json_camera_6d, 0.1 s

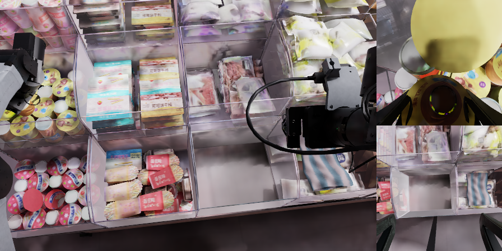R 232 -2 496, -4 -4 100, 100 -5 4, 98. L -497 -77 749, -69 21 69, 26 -82 51, 61. Camera 945, 1 -44 -90
{"right": {"position": [0.232, -0.002, 0.496], "rotation": [-0.050, -0.998, -0.046, 0.998, -0.052, 0.040], "gripper": 0.098}, "left": {"position": [-0.497, -0.077, 0.749], "rotation": [-0.677, -0.530, -0.510, 0.258, -0.820, 0.511], "gripper": 0.061}}

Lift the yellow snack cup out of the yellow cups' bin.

{"right": {"position": [0.232, -0.002, 0.496], "rotation": [-0.050, -0.998, -0.046, 0.998, -0.052, 0.040], "gripper": 0.098}, "left": {"position": [-0.495, -0.080, 0.744], "rotation": [-0.677, -0.529, -0.512, 0.258, -0.821, 0.509], "gripper": 0.056}}
